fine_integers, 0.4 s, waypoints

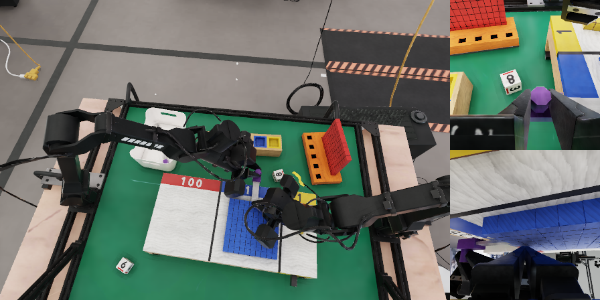R 2 -58 113, 31 73 -61, -92 40 1, 0. L 96 -57 116, -4 -82 -57, -100 5 1, 16. Camera -198 21 824, 45 3 -89, 9 -100 2
194,-5837,11326,-12610,19312,6295,0,9633,-5701,11563,15973,-16718,8253,1562

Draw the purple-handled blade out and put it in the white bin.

152,-6126,10547,-12766,19440,6086,0,12158,-5842,11561,15923,-16759,8355,0
